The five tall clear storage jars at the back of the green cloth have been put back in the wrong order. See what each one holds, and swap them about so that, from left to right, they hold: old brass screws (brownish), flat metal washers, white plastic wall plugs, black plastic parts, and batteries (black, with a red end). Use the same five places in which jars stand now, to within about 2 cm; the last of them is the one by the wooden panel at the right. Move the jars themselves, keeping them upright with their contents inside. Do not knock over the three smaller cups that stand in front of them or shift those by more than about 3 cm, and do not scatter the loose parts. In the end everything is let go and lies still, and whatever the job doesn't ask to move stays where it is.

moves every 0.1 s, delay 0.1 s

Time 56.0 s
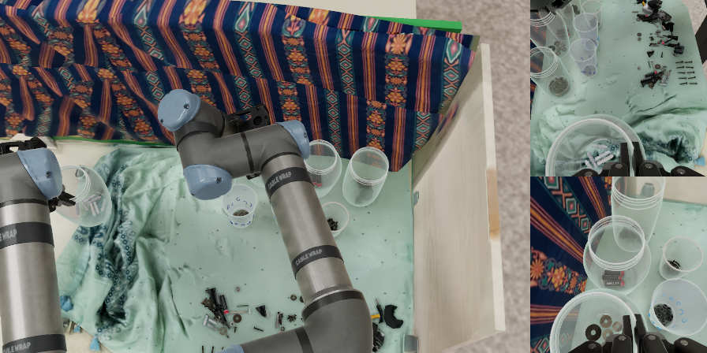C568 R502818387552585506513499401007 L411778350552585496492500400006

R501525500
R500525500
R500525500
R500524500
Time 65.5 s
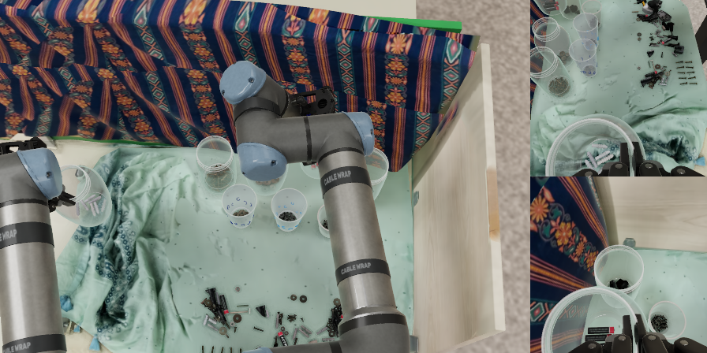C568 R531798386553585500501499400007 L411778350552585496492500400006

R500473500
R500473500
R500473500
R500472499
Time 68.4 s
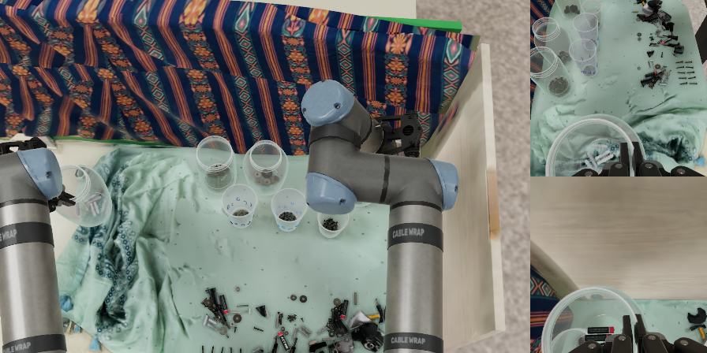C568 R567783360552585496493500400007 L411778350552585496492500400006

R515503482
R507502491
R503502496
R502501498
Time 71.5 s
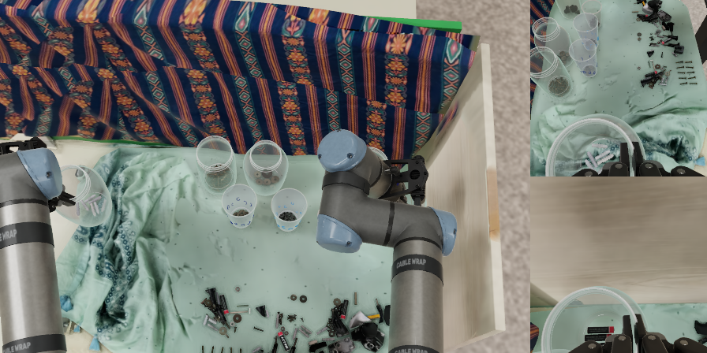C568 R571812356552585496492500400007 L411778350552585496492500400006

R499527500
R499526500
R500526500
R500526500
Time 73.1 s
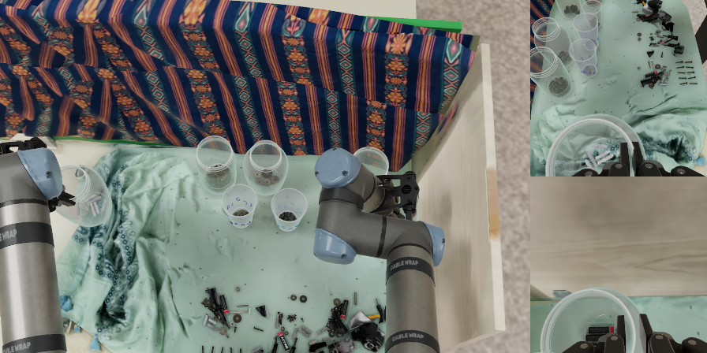C568 R571828356552585496492500400031 L411778350552585496492500400006

R500490500499500500505
R500483500
R500478500
R500481500
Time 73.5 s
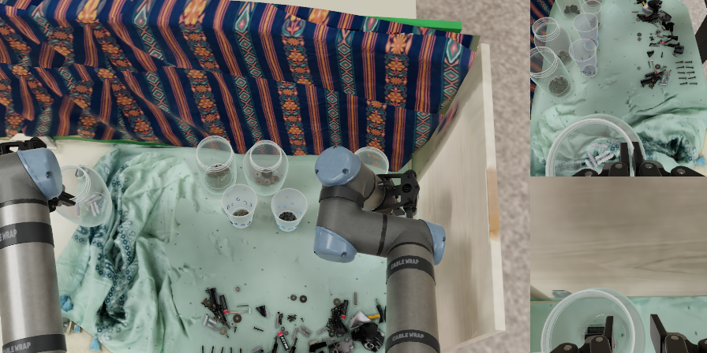C568 R571827356552585495492499400035 L411778350552585496492500400006

R500480500501500499540
R500479500501500499540
R500477500501500500540
R500478500500500500540
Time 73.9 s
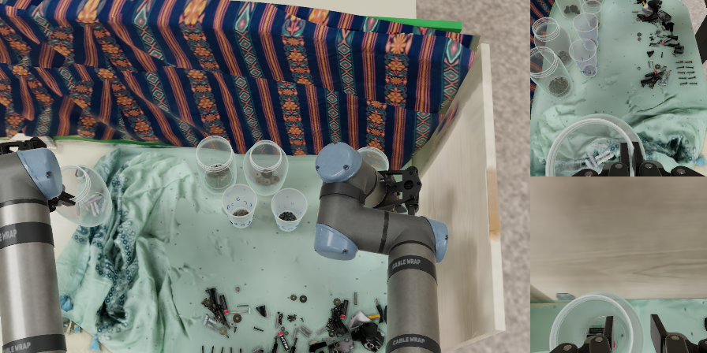C568 R571822356552585495492500400049 L411778350552585496492500400006

R500483500500500500539
R500488500500500500524
R500493500500500500511
R500495500500500500512
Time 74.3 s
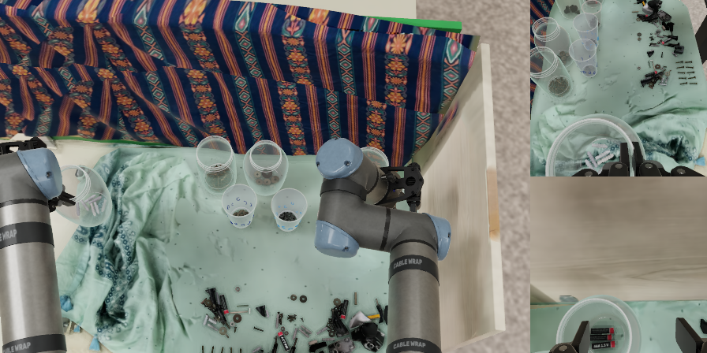C568 R571818356552585495492499400085 L411778350552585496492500400006

R500497500
R500498500
hold
hold
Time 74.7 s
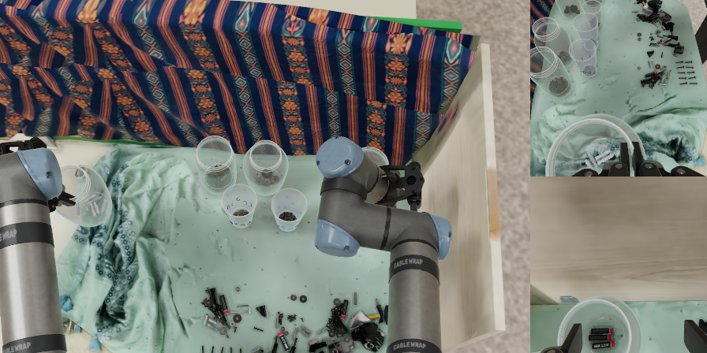C568 R571818356552585495492499400087 L411778350552585496492500400006

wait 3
R501494503
R503475508500498499500
R506447515500496499500
R509412520500494498500
R511377520501492498500
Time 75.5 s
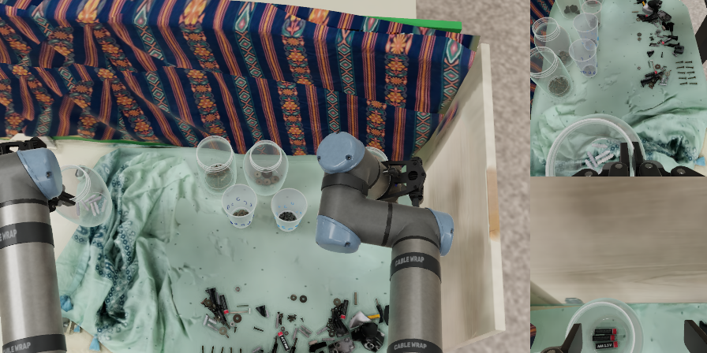C568 R572810358552585496494499400087 L411778350552585496492500400006

R509395515500494498500
R508374507500493498500
R506357495500492497500
R504383493500493498500
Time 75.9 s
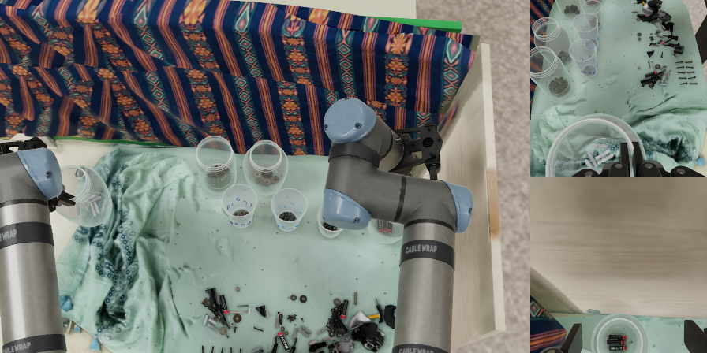C568 R574781362554584500500500400087 L411778350552585496492500400006

R502367480500492497500
R499360467500491497500
R498388470500493498500
R496383460500493497500
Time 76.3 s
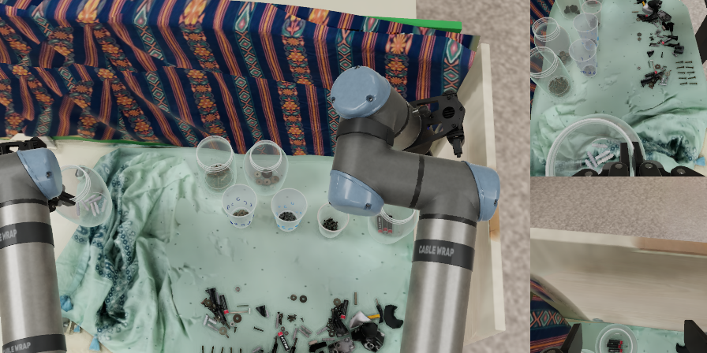C568 R575749358556583504507500400087 L411778350552585496492500400006

R494390453500493497500
R493399451500494497500
R494418457500495498500
R495445468500497499500
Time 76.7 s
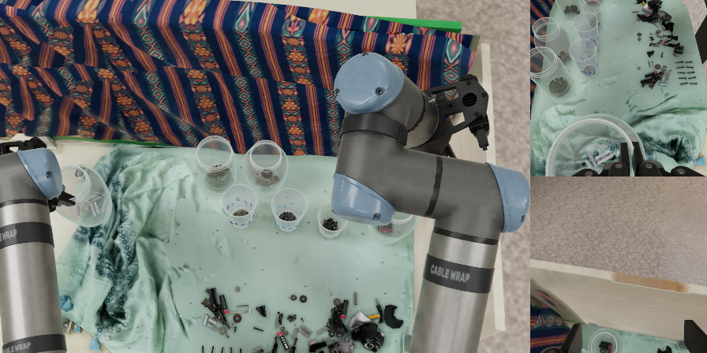C568 R574724347557582507512500401087 L411778350552585496492500400006

R497468480
R499483489
R499492495
R500497498
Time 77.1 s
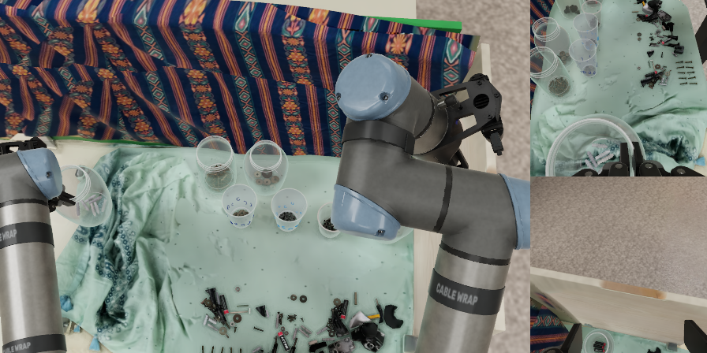C568 R573716343557582508513500401087 L411778350552585496492500400006

R500499499
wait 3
L505501505
L520502519500500501494
L546504540500500502494
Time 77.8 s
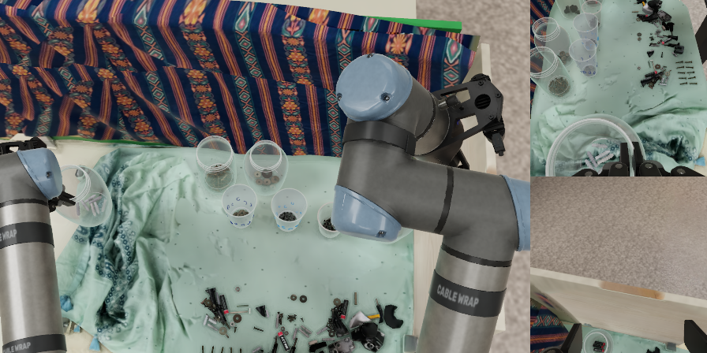C568 R573716342557582508513500401087 L411778351552585496492500400006

L579506562500501503494
L615508579500501504494
L600507565500501503494
L629509568500501503494
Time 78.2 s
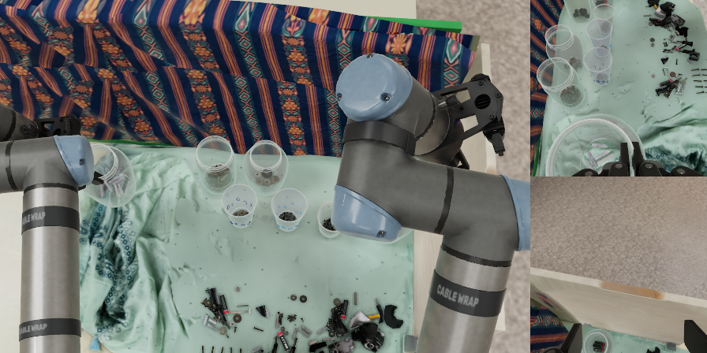C568 R573716342557582508513500401087 L430780367550587495491500400006

L599507547
L631508549
L603506534
L637507533501501499494
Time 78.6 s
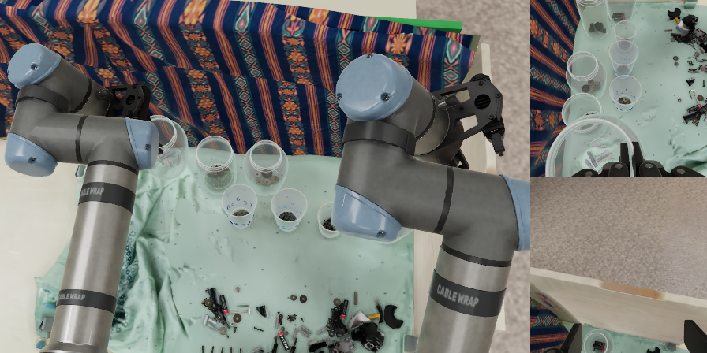C568 R573716343557582508513500401087 L456781380548587495491499400006

L608506523
L639507518
L608506511
L632507504500501498494
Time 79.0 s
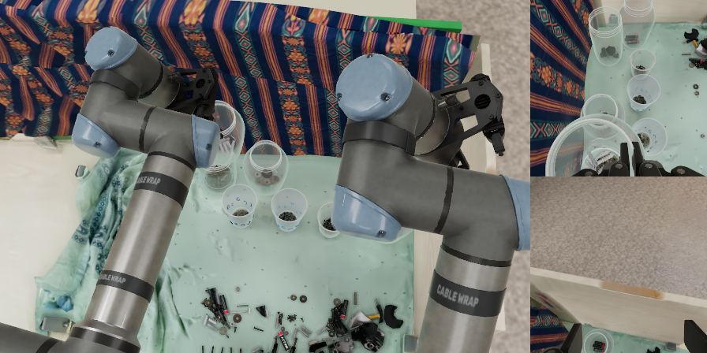C568 R573716343557582508513500401087 L485783387549587495490500401006

L600505500
L615506493500501497494
L613505488499501497494
L599505487
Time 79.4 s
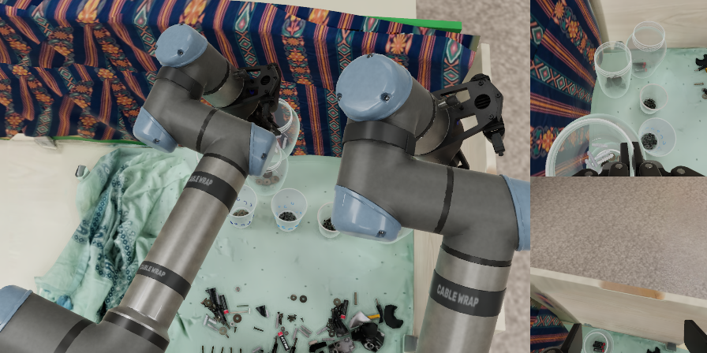C568 R573716343557582508513500401087 L512784388550586495489500401006

L573503489
L545502492
L525501496
L512501498
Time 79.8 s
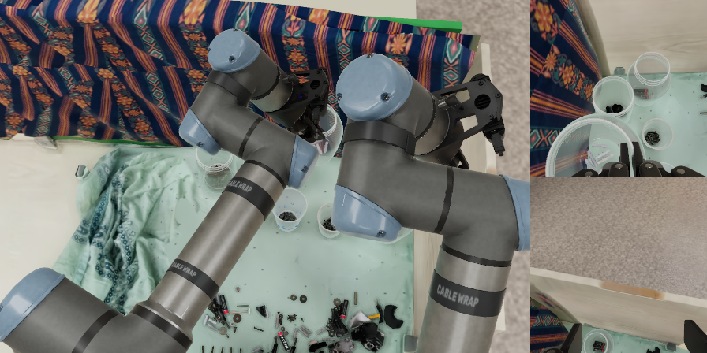C568 R573716342557582508513500401087 L528785386552585494489500401006

L506501499
L503501500
hold
hold
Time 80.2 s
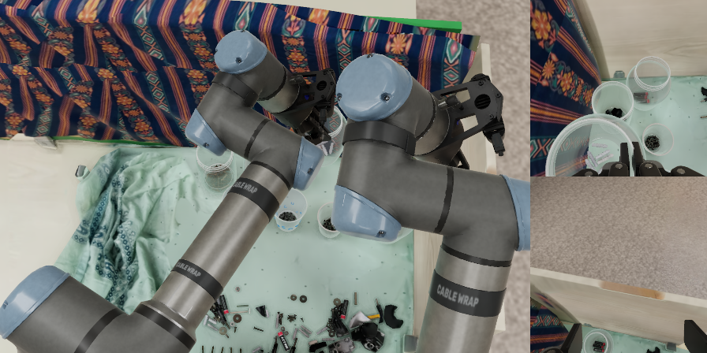C568 R573716342557582508513500401087 L530785386552585494489500401006

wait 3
L499505500
L499511500
L499517500
L499522500
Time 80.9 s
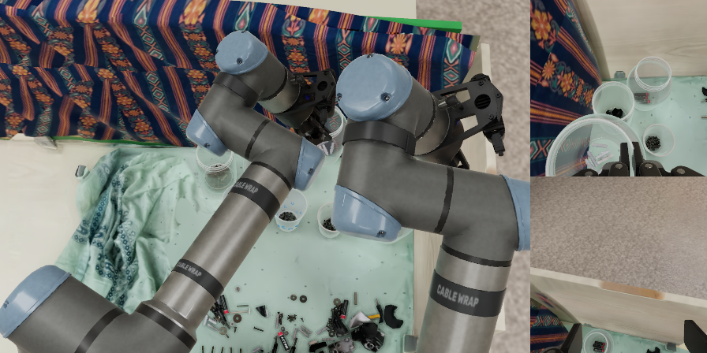C568 R573716342557582508513500401087 L530787386552585494489500401006

L499525500
L499526500
L499526500
L499526500
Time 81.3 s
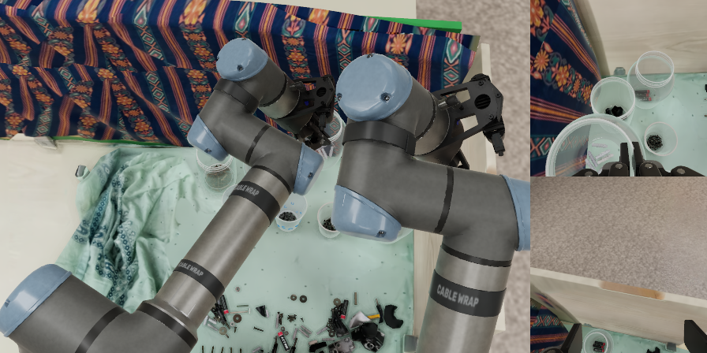C568 R573716342557582508513500401087 L530792386552585494489500401006

L499525500
L499526500
L499526499
L499526499
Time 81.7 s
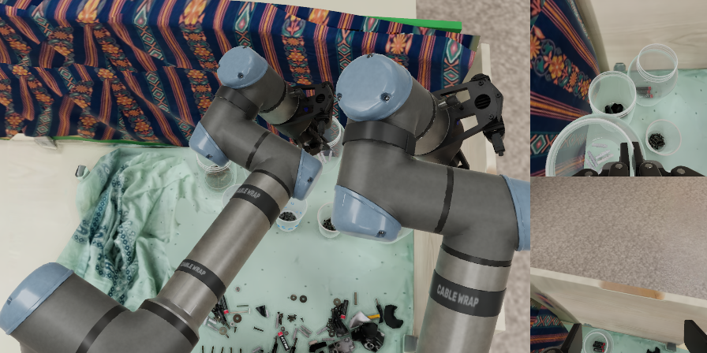C568 R573716342557582508513500401087 L530798386552585494489500401006

L499526499
L499526500
L499526500
L499526500
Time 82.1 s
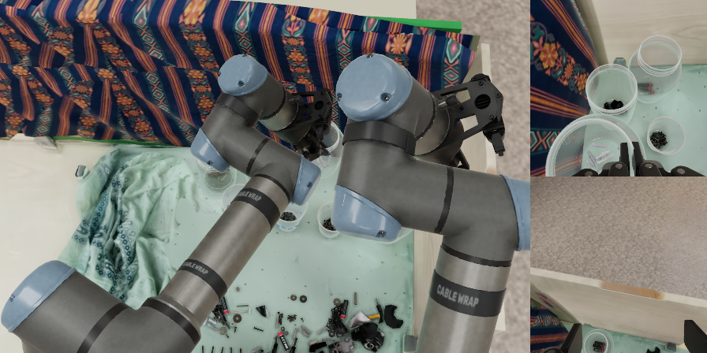C568 R573716342557582508513500401087 L530804386552585494489500401006

L499526500
L499526500
L499526500
L499526499
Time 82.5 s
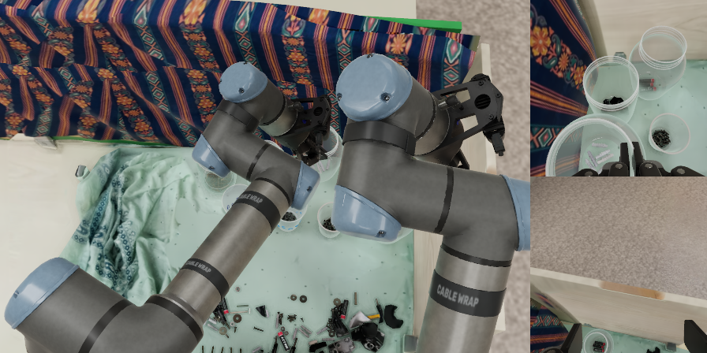C568 R573716342557582508513500401087 L530810386552585494489500401006

L499526499
L499526499
L499526500
L499526500
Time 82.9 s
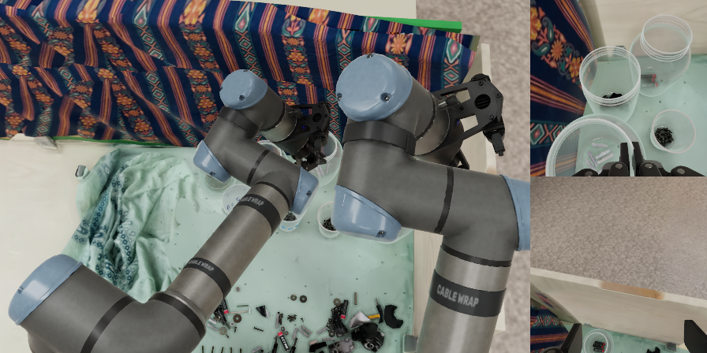C568 R573716342557582508513500401087 L530816386552585494489500401006

L499526500
L499526499
L499526499
L499526499
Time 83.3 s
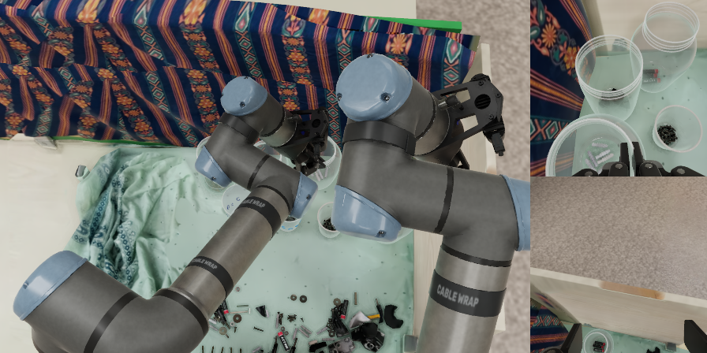C568 R573716342557582508513500401087 L530822386552585494489500401006

L499525499
L499522500
L499518500
L499513500
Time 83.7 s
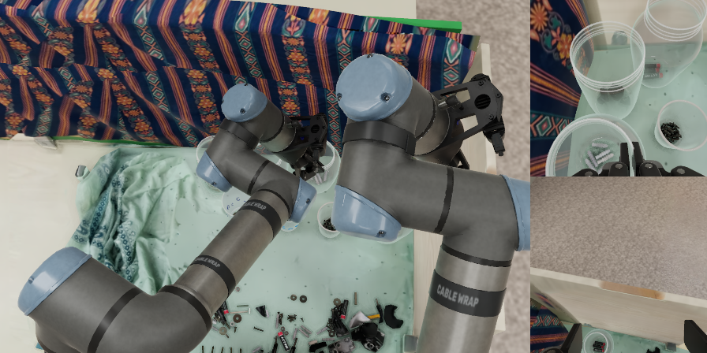C568 R573716342557582508513500401087 L530827386552585494489500401006

L499510500
L499507499500500500530
L499506499500500500530
L499504499500500500530
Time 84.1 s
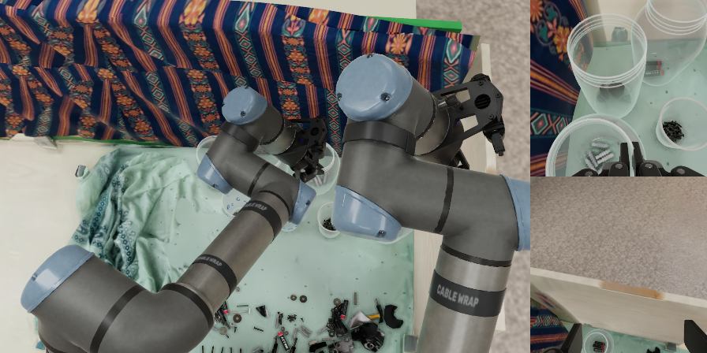C568 R573716342557582508513500401087 L530829386552585494489500401006

L499503500500500500530
L499496500500500500518
L499490500
L499484500
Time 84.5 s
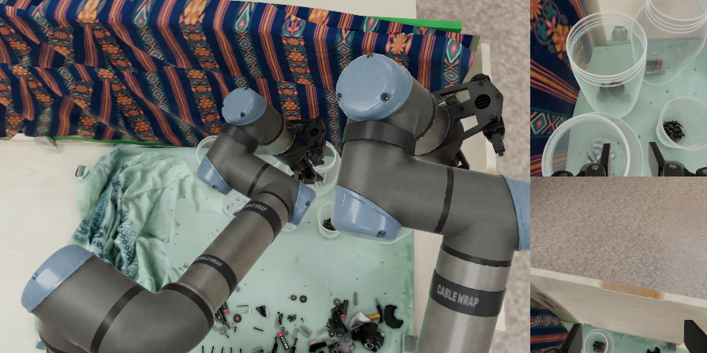C568 R573716342557582508513500401087 L530830386552585494489500401036

L499478500
L500480500
L500479500500500500540
L500478500500500500540
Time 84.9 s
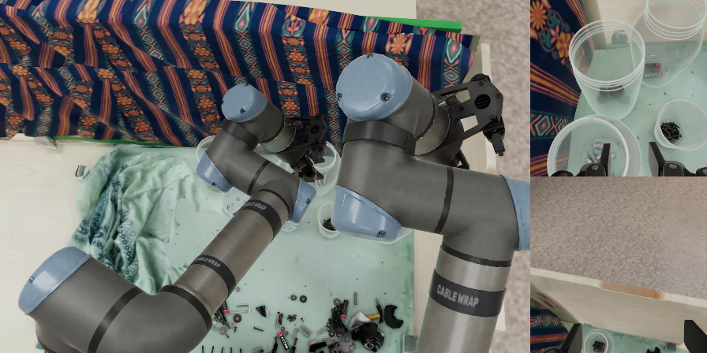C568 R573716342557582508513500401087 L530826386552585494489500401036

L500476500500500500540
L499474500500500500540
L499477500500500500537
L499483500500500500524
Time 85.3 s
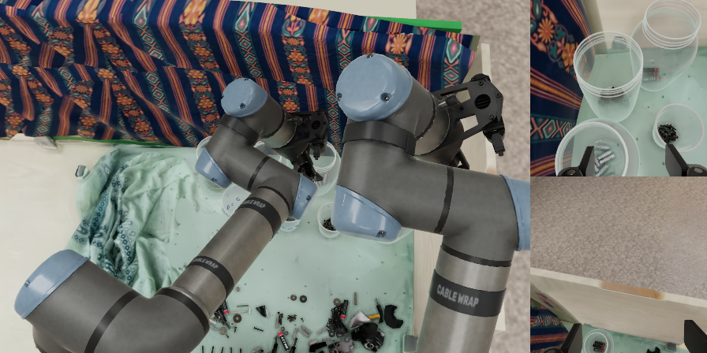C568 R573716342557582508513500401087 L530821386552585494489500401077

L499488500500500500511
L500493500500500500511
L500495500
L500496500
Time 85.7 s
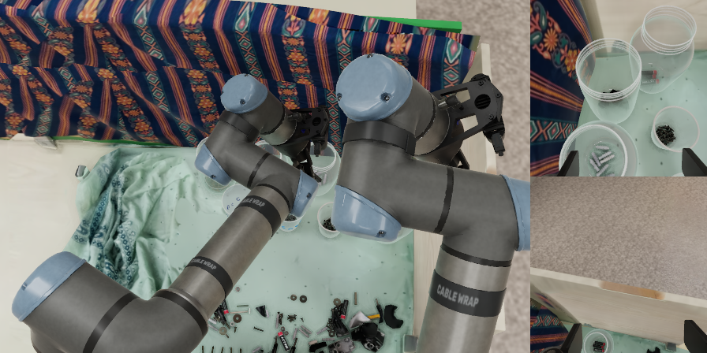C568 R573716342557582508513500401087 L530818386551586494489499401087

L499497500
L499497500
L499498500
hold
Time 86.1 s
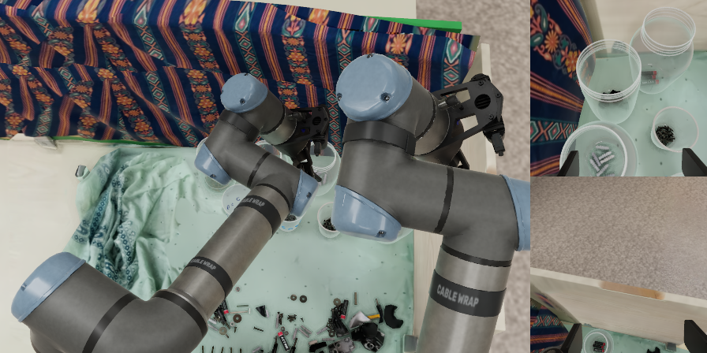C568 R573716342557582508513500401087 L530818386551585494489500401087

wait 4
L491495498
L467479492
L433459481500499500500
L397440466
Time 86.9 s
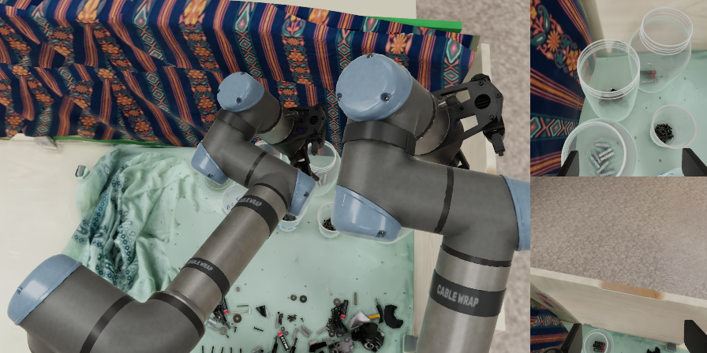C568 R573716342557582508513500401087 L526815385552585494489500401087

L409447469
L391440454500498500500
L382439439
L405453448
